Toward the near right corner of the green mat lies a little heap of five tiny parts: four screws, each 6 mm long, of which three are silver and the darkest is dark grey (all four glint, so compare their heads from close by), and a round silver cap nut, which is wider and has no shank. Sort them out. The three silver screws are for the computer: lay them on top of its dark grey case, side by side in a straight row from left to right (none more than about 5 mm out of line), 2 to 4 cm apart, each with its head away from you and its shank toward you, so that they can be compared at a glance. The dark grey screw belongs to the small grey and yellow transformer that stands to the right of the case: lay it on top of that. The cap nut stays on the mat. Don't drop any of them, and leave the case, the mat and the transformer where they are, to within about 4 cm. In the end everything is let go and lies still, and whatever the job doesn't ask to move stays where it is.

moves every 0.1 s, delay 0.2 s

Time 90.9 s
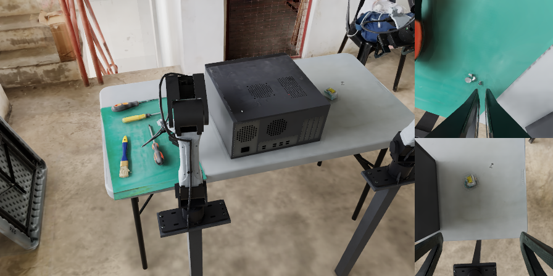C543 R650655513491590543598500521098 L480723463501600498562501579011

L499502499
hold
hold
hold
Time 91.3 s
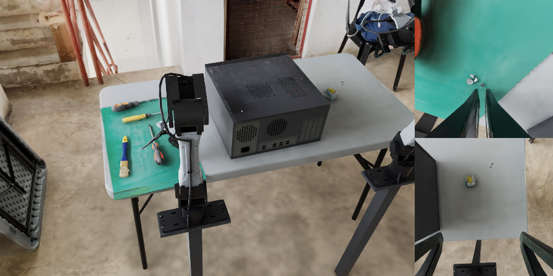C543 R650655513491590543598500521098 L480724462501600498560501580011

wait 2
L502502500501502500500
L502505500501504500500
L502504500501504500500
L502503502501505501500
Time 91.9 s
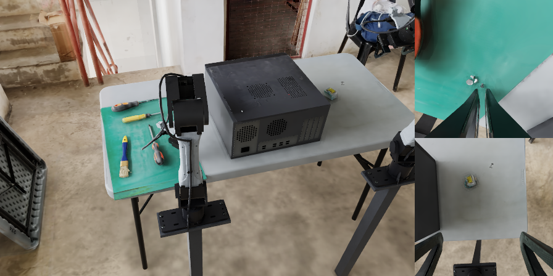C543 R650655513491590543598500521098 L480725462501600498560501580011

L502503503501506501500
L501504502500506501500
L501504501500506500500
L501504500500505500500
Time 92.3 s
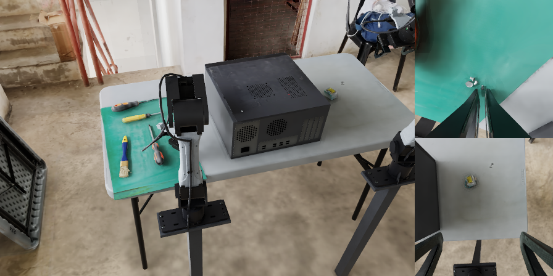C543 R650655513491590543598500521098 L480726462501600499561500579011

L501503500499505500500
L502502500499504500500
L502502501499504500500
L501502501499504500500
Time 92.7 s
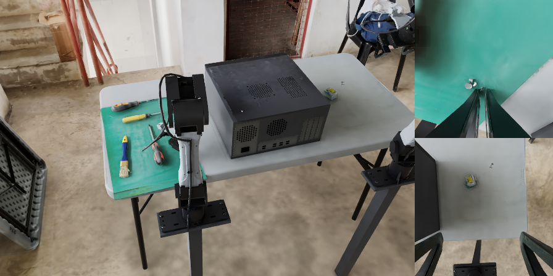C543 R650655513491590543598500521098 L480727462501600500563500578011

hold
hold
L501499502
L501499502
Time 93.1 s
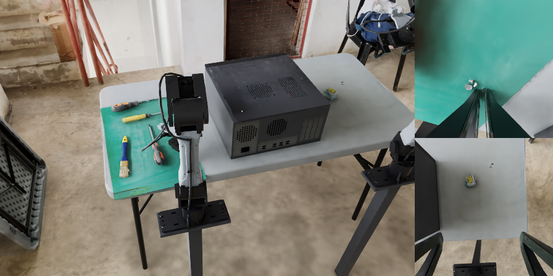C543 R650655513491590543598500521098 L480727462501600498564501576011

L501499502
L500499502
L500499502
L500499502
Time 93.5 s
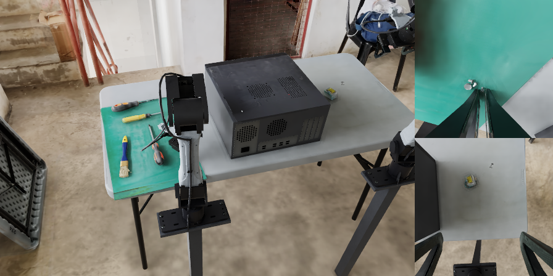C543 R650655513491590543598500521098 L480727462501600498565501576011

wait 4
L500500500500499501495
L500499500500499500495
L499500500500499500495
hold
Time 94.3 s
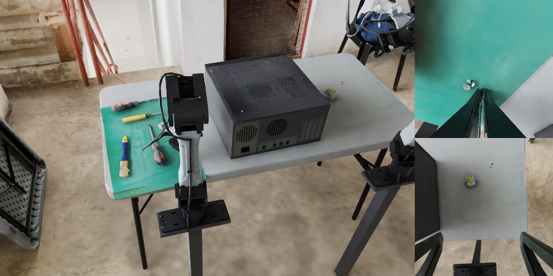C543 R650655513491590543598500521098 L480727462501600499566501576005

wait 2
L500493501500499500507
L501487502
L501478501
L500472497
L501477494
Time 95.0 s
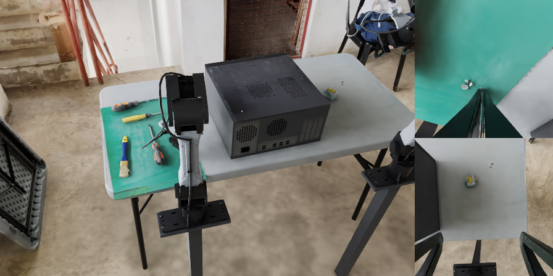C543 R650655513491590543598500521098 L480725464501600500565500576004

L501484492
L501492491
L501495492
L501495494
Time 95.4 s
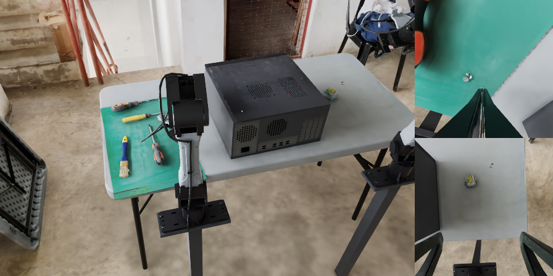C543 R650655513491590543598500521098 L480720465501600500565500576004

L501495495
L500496497
L500497498
hold
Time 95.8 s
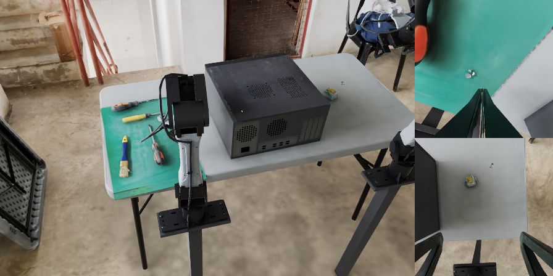C543 R650655513491590543598500521098 L480719463501600499565501576004

hold
hold
hold
hold
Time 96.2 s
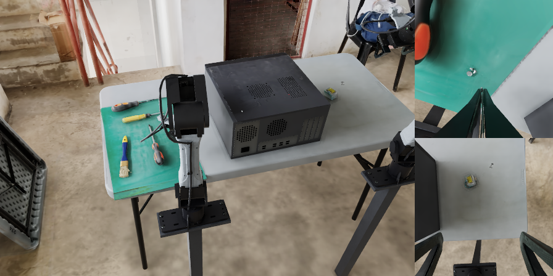C543 R650655513491590543598500521098 L480719463501600498565501576004

L502491501501502501500
L505481501501505501500
L509465502501508501500
L511453503501511501500
L516444502500514501500
L520440498499517501500
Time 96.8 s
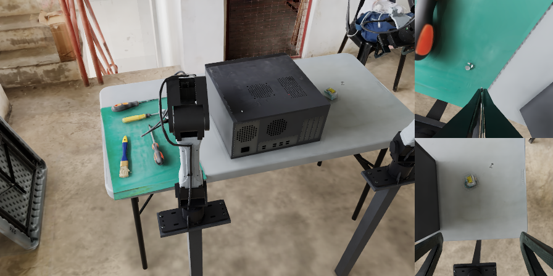C543 R650655513491590543598500521098 L482712464500600501567499574004

L529442496498518501500
L536445495497519501500
L538459495496517501500
L537472497495514501500
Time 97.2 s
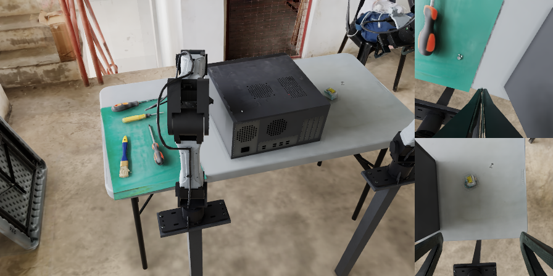C543 R650655513491590543598500521098 L490691468501600507578495562004

L535485499493511502500
L523495500493506502500
L525497503495506501500
L529498505497506501500
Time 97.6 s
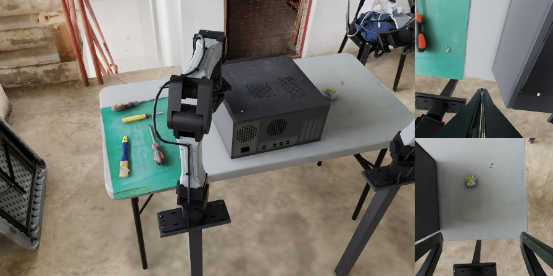C543 R650655513491590543598500521098 L503679469502600507587494548004

L539497509498508501500
L531500508498507501500
L530503509498506501500
L532505509498506501500
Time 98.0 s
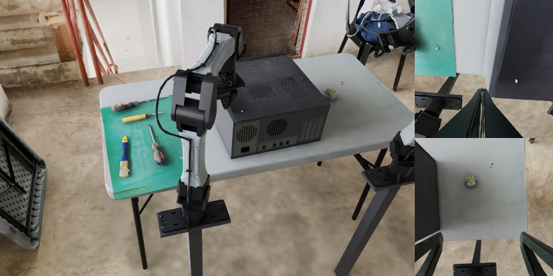C543 R650655513491590543598500521098 L513677470503600506591495540004

L540505512499508501500
L532507509499507501500
L532507510499506501500
L534507511500506501500
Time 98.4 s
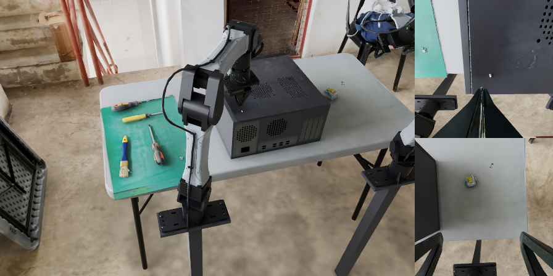C543 R650655513491590543598500521098 L524676472504600506594494532004

L542506514501508500500
L533508509500507501500
L532508510501507500500
L534508511502507500500
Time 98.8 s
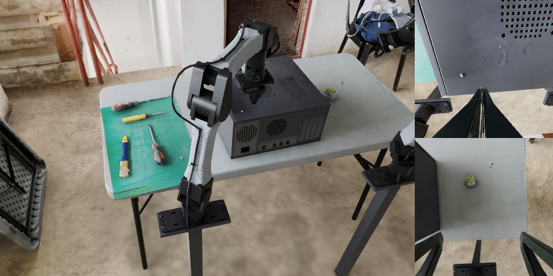C543 R650655513491590543598500521098 L535676474505600507597493525004

L542507514503508499500
L535509510502507500500
L530512510501506500500
L525512510501505500500
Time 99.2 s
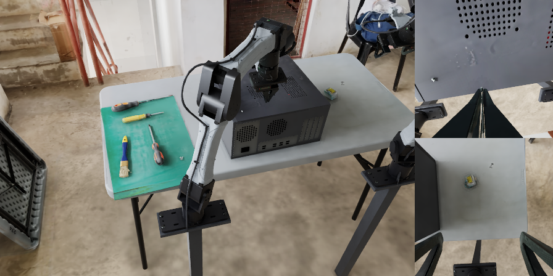C543 R650655513491590543598500521098 L546675477508599510598490516004

L526512511501506500500
L524513509501506501500
L519517507499505502500
L514518506498505503500
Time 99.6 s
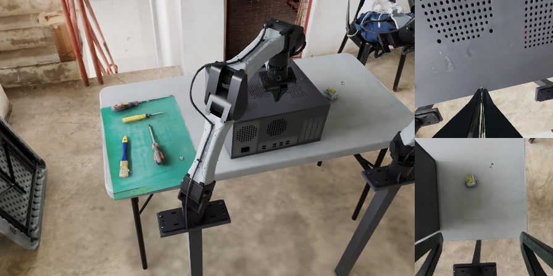C543 R650655513491590543598500521098 L554676478510599511599489512004

L510519506498505503500
L509519505498505503500
L508519503498505503500
L507520503498504503500
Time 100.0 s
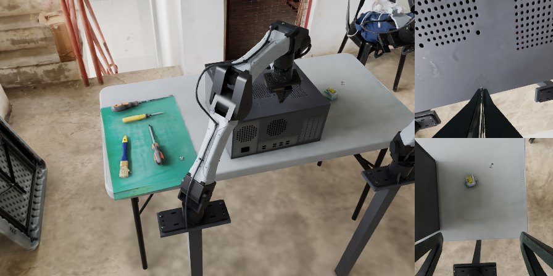C543 R650655513491590543598500521098 L557679479509599510599490510004

L507519503498504503500
L506520504497504503500
L506521504497503504500
L506519504497503503500
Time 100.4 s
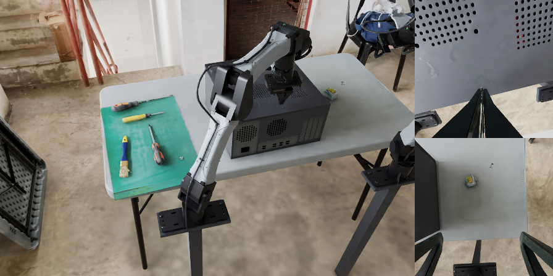C543 R650655513491590543598500521098 L557680479509599509599490509004

L505515503498503503500
L505511503499503502500
L505510503499503502500
L505511503499503502500
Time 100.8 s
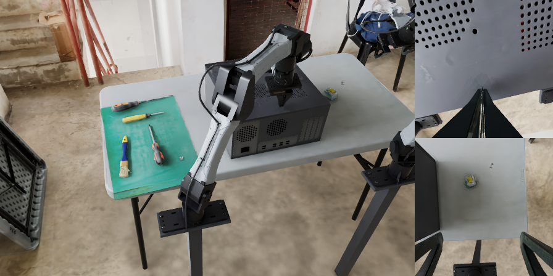C543 R650655513491590543598500521098 L558682480507599507599492509004

L504510502499503502500
L502507501
L501502501
hold
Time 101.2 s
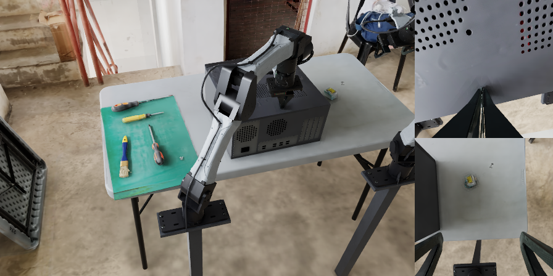C543 R650655513491590543598500521098 L559684480506600506600494507004

hold
L500501501501500500514
L500501501501499500509
hold
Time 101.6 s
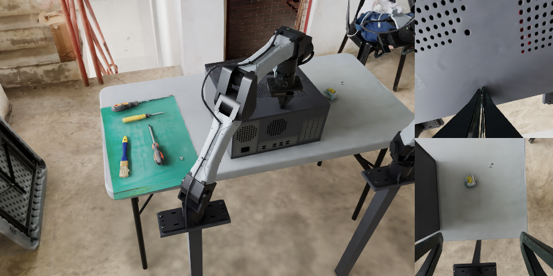C543 R650655513491590543598500521098 L559685480506600506600494505006

hold
hold
hold
hold
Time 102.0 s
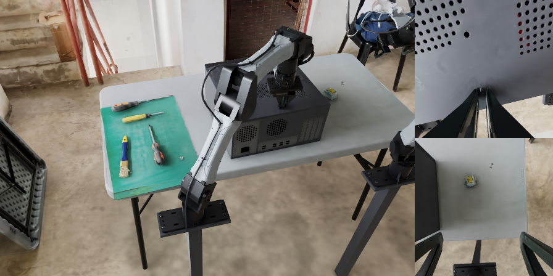C543 R650655513491590543598500521098 L559685480506600507600494505013

L500498500500500499500
L501495501501500498500
L501490501502500497500
L501486502504499496500
L502486502504499496500
L501486502504500496500
L500486500503500496500
L499487499502500497500
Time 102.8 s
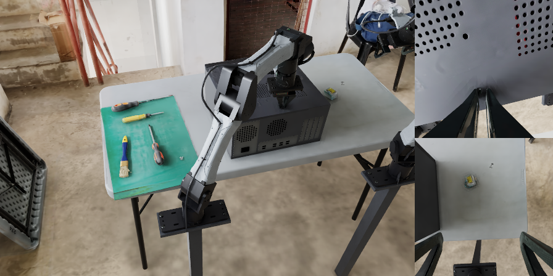C543 R650655513491590543598500521098 L559685481506599508600493505013

L499486499502499497500
L499487499502499497500
L499487499502500497500
L499488499502500497500
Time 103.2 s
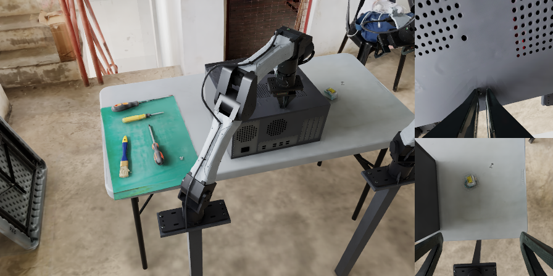C543 R650655513491590543598500521098 L560684481507599508600493505013

L499492499
L500497500
hold
L501503500
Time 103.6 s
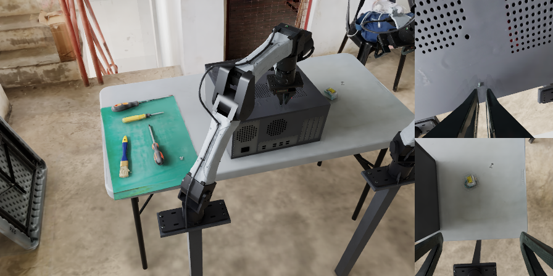C543 R650655513491590543598500521098 L559681481509599511599490505013

L501503500
L501503500
L501503501
L500503501
L500502501
L501502501
L501502500
L501502500
L500502501
L500502501
L500502501
L501502500
L500502500
L494497499500502501509
L487492498501505501509
L473491494501511503505
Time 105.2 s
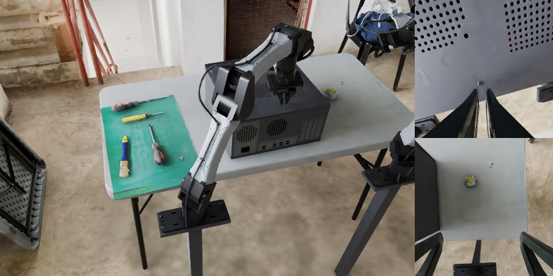C543 R650655513491590543598500521098 L559681480510599511599490505015

L459491491501516505500
L462489491501515503500
L462485492504517502495
L461487491504520502495
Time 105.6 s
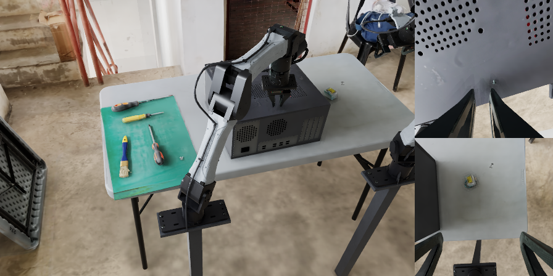C543 R650655513491590543598500521098 L552682479506600507600494496021

L464492491503519502494
L461491493504520502494
L460492492504521502495
L465493492503519502500
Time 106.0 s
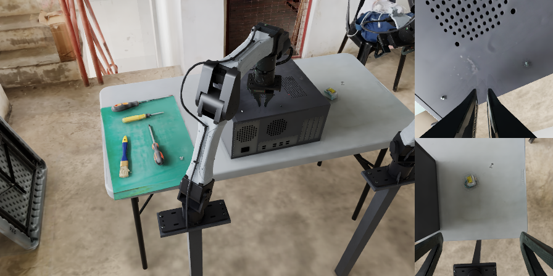C543 R650655513491590543598500521098 L541680477505600507598496481014

L463492492503520502500
L461493491503522502500
L464494490503520502500
L462493490503521503500
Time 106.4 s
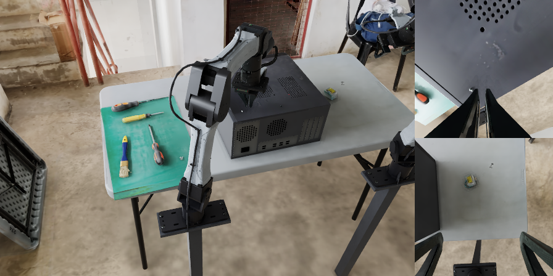C543 R650655513491590543598500521098 L529679475504600506593499464011

L461493489503523503500
L465495490502520503500
L462497489501521503500
L460498488501523503500
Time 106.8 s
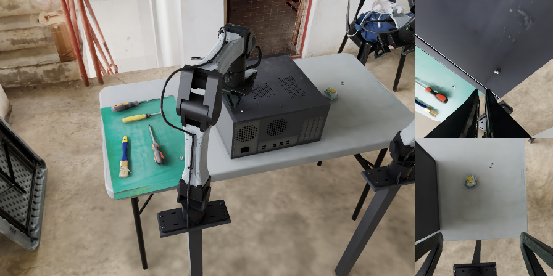C543 R650655513491590543598500521098 L517679473503600506586501449011

L464499487500521503500
L463501487501522503500
L463504486501524503500
L466505487500521503500
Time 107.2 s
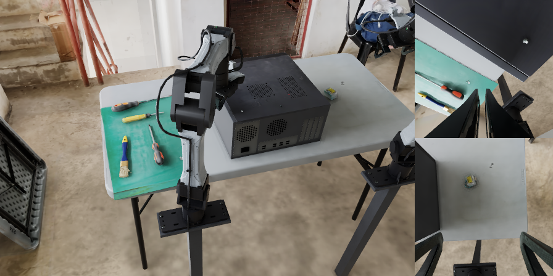C543 R650655513491590543598500521098 L505679471501600506576503435011

L466509489501522502500
L467513491501524502500
L471514490501521502500
L473518492501522502500
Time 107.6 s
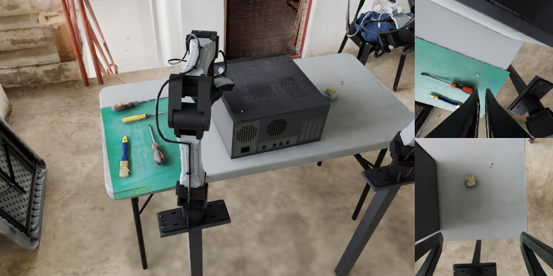C543 R650655513491590543598500521098 L494682468500600503563503422011

L475522494502524501500
L477521494502521501500
L479525496502522501500
L482528497503523501500
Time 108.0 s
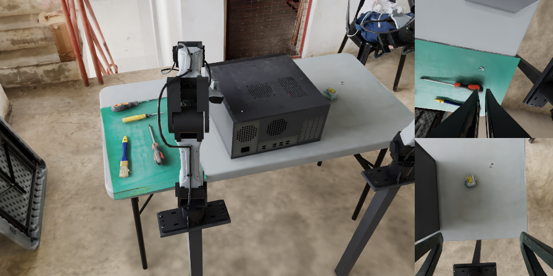C543 R650655513491590543598500521098 L484690465499600500548500412011

L485526497503520501500
L487529499503521501500
L488532501503522500500
L490530500502520500500
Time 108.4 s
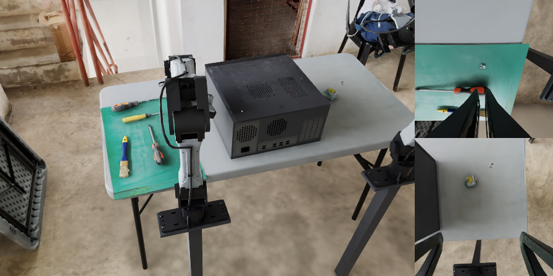C543 R650655513491590543598500521098 L478700464499600498531499405011

L490532500502520500500
L492532501501519500500
L493533500500518500500
L495524500500514500500
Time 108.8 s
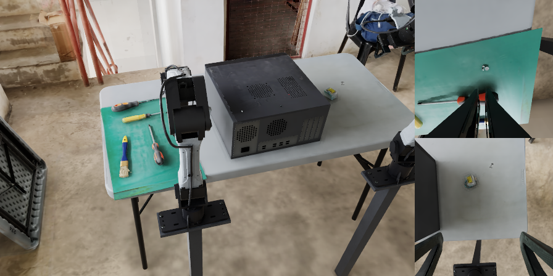C543 R650655513491590543598500521098 L475709463499600500513500401011

L496520500501512500500
L496517499501510500500
L496517496500509499500
L497516495499507499500
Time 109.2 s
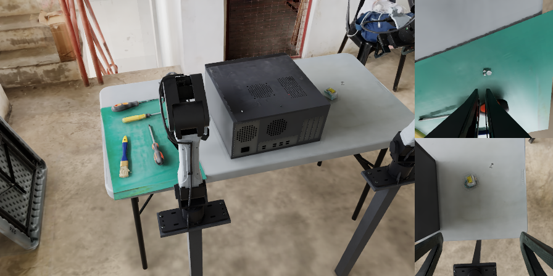C543 R650655513491590543598500521098 L474717464499600500499500400011

L498513495499506499500
L499513495499505499500
L499513494498505499500
L499513493498504499500
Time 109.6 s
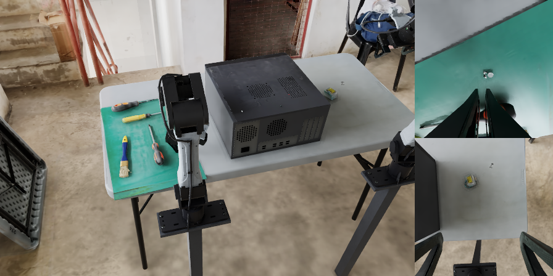C543 R650655513491590543598500521098 L473720464499600501493500400011

L500511493498503499500
L500508493
L501505493
L501504492
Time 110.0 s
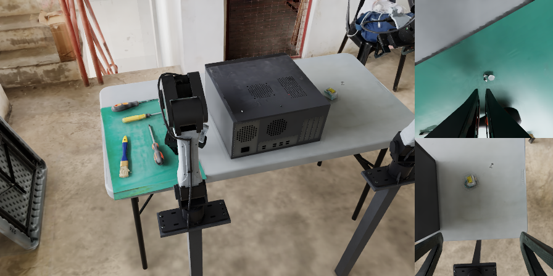C543 R650655513491590543598500521098 L472723465499600500489500401011

L501504491
L501504491
L501503492
L501501496
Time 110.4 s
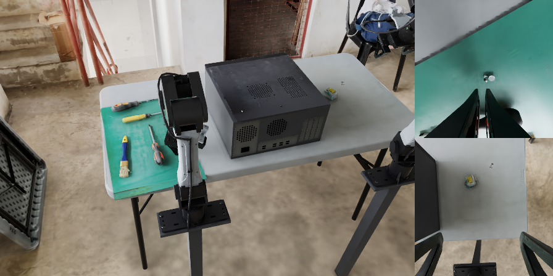C543 R650655513491590543598500521098 L472724464499600500488500401011

L501500498
hold
hold
hold
L501499499
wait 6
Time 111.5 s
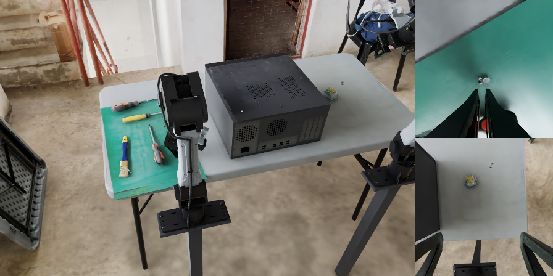C543 R650655513491590543598500521098 L472724463499600499488499401011

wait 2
L499502501501502500500
L498505502501503500500
L498506503500503500500
L499507504501504500500
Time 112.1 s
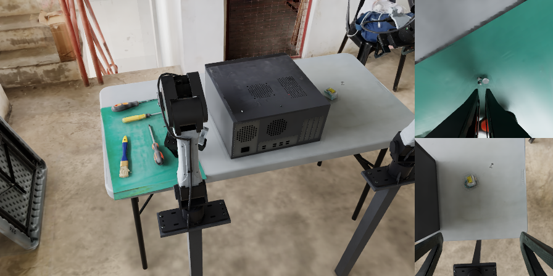C543 R650655513491590543598500521098 L472725462500600498488498401011

L500508504501504500500
L501508504501504500500
L503507503500504500500
L503506504500503500500
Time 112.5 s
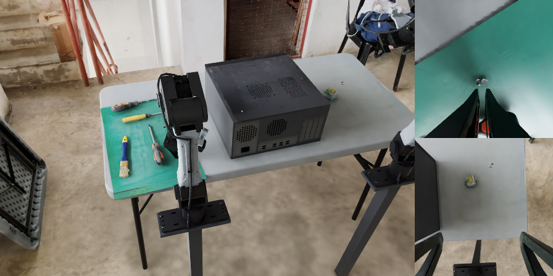C543 R650655513491590543598500521098 L472725462500600498485499401011

L503506504
L502506503
L502505503
L502505503
L502505503
L502505503
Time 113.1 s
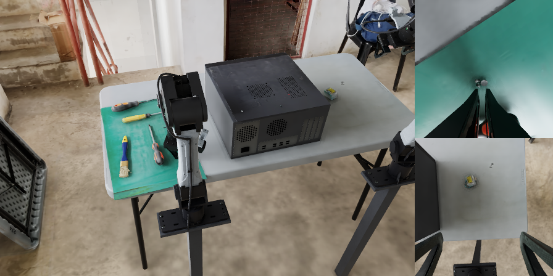C543 R650655513491590543598500521098 L472726462500600498484498401011

L502503502
L501501501
hold
hold
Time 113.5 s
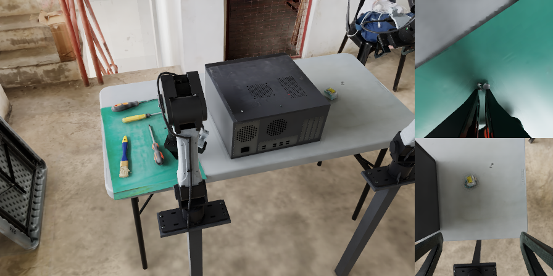C543 R650655513491590543598500521098 L472727463500600498482498402011

hold
L500500500500500500495
L500500500500500500495
L500500500500500500495
hold
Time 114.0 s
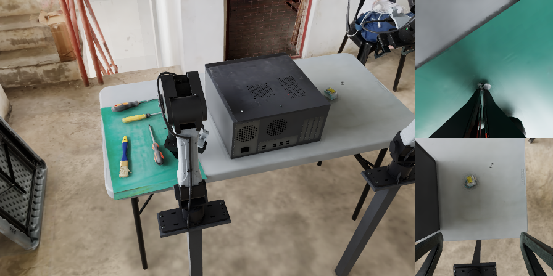C543 R650655513491590543598500521098 L472727463500600499482499402005

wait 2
L500500500500500500507
L499494502
L497487504
L497477504
L498469504
L498474501500500500507
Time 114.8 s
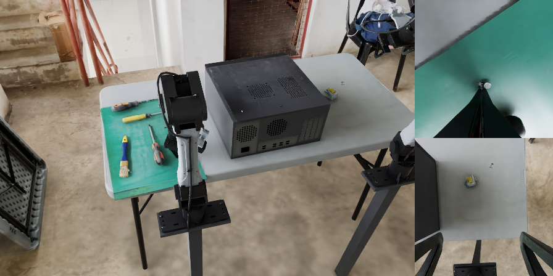C543 R650655513491590543598500521098 L472726463500600498482498402001

L499481498
L500500500
L500500500
hold
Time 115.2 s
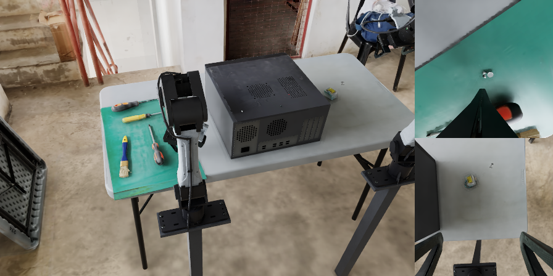C543 R650655513491590543598500521098 L472721465500600498481498402000

hold
hold
L499502498500501500514
L498504497501502500511
L498505497501502500505
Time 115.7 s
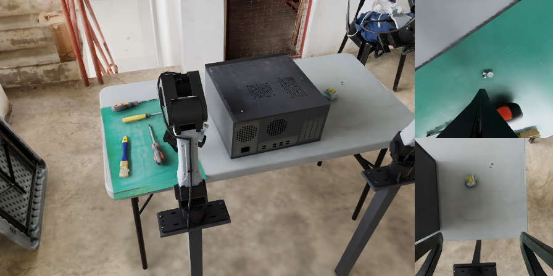C543 R650655513491590543598500521098 L472722465500600498481498402003

L498505499
L498505502502502501500
L497503502
L497501502
